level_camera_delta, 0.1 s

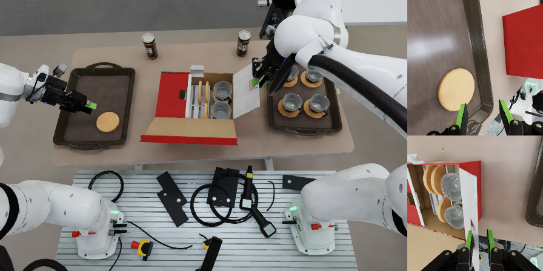R 179 739 541, -35 93 -9, 94 35 -4, 25. L -447 852 509, 73 68 -3, 68 -73 -4, 50. Camera 959, -1 91 42, 100 1 0

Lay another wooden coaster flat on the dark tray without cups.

R500500500500500500499 L545468497500499518492
